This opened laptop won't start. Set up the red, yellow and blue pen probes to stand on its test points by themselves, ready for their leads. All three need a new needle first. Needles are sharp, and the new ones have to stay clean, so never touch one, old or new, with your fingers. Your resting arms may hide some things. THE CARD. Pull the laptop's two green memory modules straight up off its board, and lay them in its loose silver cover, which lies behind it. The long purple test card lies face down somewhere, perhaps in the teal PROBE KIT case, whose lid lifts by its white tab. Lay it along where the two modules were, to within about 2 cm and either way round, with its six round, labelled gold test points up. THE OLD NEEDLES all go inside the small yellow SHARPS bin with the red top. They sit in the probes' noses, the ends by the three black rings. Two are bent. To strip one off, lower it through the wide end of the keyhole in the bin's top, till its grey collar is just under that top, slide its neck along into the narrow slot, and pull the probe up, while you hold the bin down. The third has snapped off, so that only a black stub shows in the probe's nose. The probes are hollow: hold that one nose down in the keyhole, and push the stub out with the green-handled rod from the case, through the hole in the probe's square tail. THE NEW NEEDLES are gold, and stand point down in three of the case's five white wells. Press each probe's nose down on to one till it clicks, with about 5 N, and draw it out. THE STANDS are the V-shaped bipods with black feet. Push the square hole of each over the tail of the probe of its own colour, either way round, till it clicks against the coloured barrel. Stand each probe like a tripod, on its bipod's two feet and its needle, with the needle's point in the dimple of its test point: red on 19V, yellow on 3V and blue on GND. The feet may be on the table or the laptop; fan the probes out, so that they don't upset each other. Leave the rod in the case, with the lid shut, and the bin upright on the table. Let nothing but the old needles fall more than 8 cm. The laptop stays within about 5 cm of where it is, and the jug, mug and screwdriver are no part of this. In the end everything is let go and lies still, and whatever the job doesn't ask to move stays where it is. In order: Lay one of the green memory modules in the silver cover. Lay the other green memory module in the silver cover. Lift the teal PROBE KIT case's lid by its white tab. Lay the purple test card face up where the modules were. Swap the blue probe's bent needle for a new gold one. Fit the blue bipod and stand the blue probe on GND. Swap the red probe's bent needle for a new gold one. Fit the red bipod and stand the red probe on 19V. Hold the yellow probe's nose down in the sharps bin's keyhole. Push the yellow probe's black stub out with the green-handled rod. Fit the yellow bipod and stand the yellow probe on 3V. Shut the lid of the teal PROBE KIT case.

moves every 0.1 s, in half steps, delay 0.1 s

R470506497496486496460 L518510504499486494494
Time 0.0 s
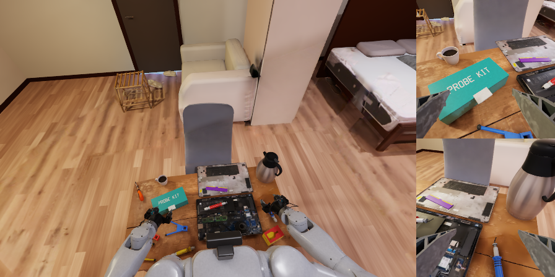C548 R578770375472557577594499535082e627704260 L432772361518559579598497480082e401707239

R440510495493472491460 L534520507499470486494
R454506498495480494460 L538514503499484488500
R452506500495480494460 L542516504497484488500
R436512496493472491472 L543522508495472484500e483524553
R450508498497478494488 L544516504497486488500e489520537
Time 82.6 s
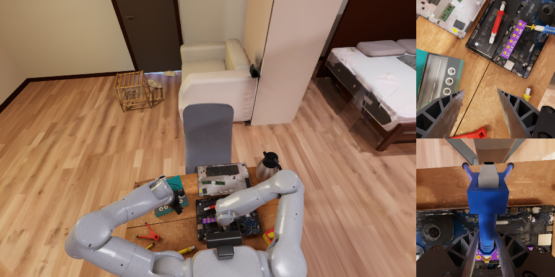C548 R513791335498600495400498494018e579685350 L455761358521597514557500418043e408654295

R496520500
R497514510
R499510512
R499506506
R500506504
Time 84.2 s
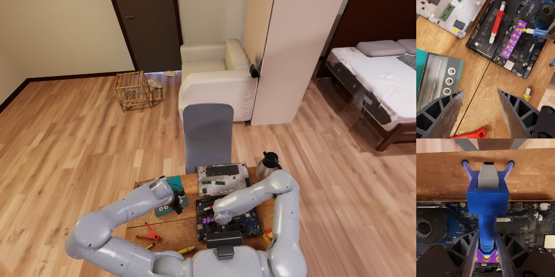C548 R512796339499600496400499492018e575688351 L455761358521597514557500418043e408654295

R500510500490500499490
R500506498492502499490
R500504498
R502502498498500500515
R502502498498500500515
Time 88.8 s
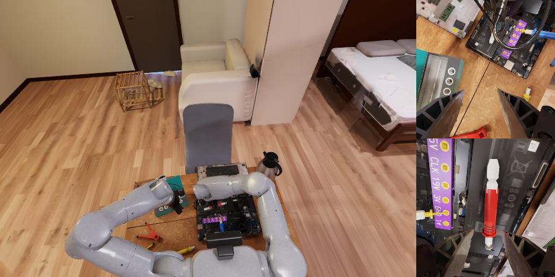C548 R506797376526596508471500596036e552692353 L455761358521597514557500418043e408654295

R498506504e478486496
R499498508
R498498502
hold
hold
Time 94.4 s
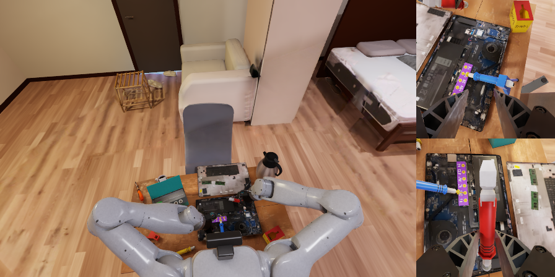C548 R538771369457589515503485599018e618675318 L504767336545587520540500408033e412665314

R525488488500508518490 L544514478503506494500
R530488476502508522490 L560516481505506492500
R538486475502512526490 L570520474503510490500e541546560
R519486488502508520490 L546514484501508494500e523538536
R517486491502510522490 L547516488499506492500
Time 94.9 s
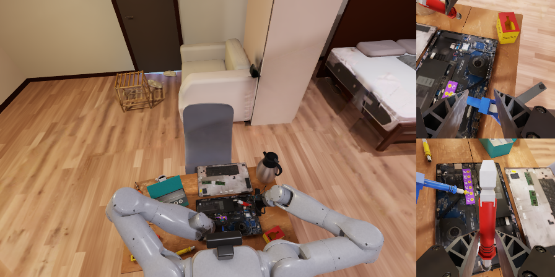C548 R547770364444581518511486598018e629692296 L517771331552583519534501406033e420672326

R530490475502508522490 L561520493503508490500
R528488474503516532490 L569524488503510490500
R522496482500512522490 L547516490501506494500
R526504474498510520490 L547516494501506494500e528542524
R537502467500508522490 L560522499503508490500e536554529
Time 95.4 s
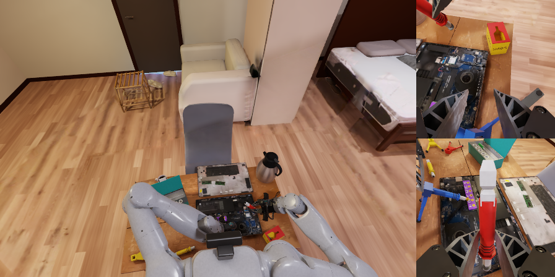C548 R553767359432569524520486597018e627718272 L531775329559579517528500404033e429681335

R546508460498512524490 L571526496503508490500
R530506473499510516490 L547518496501506494500
R531506471499510516490 L548518498501506492500
R537506461500508522490 L560524505503508490500
R546512456500510524490 L568528502503510490500
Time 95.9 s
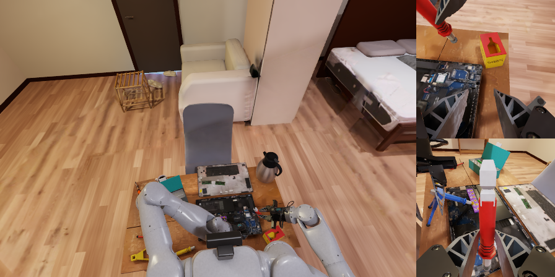C548 R561767350422556529527489596018e620724256 L544780329566573515522500403033e438691340

R532510473499508516490 L546518502501506494500e523544508
R531510471499510516490 L546520502501506492500e520548504
R538508459500508520490 L560524507501506490500
R544514454498510522490 L564528505501506490500
R533510471499508516490 L546518504501506492500
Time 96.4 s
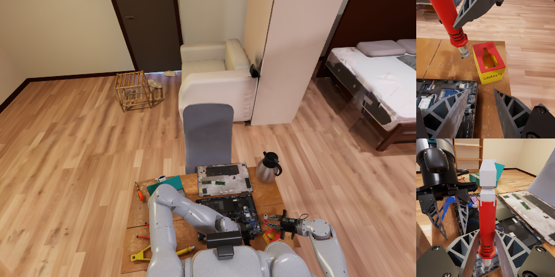C548 R570769341415541534535494594018e613726245 L559786331572568512516500401033e447701343

R526510474499508512490e501478484 L536518503500506496500
R524506474499506512490e507470489 L536516507500504496500
R523512470497504510490 L534514505501504494500e516532497
R518510477499502508490 L528512502501504494500e510530497
R515506483499504508490e510480499 L522512502
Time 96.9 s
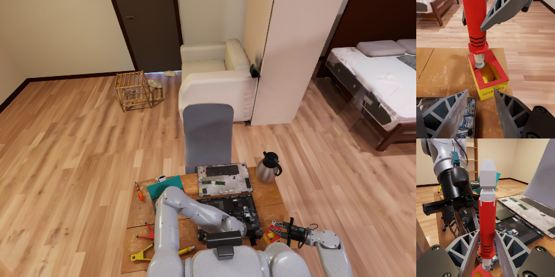C548 R576771335413531538540497592018e612723241 L568790332576564509512500401033e454707343

R513504487499504506490e516472501 L520506502
R509508485496500504490 L516504501500502498500
R507506489 L514504501
R507504491500500504490 L512504501500502498500
R507502491e514478505 L512504499
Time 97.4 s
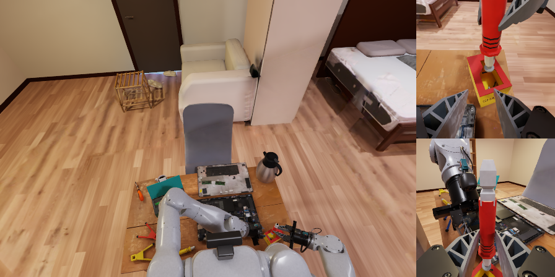C548 R578772332412527540541499591018e613719241 L571792333577563508511500401033e456710343

R509502493500502504490e517472508 L512506501500502496500
R505504490 L510504501
R503504494 L502504500
hold
hold
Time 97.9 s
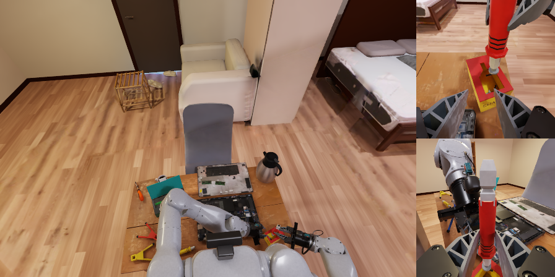C548 R579772331412525541542500591018e615717242 L573792333579561508510500401033e457711343

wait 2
R502522500
R500544502500500502490
R500550504
R499544506e516508529
R499524506e514498521
R500508500
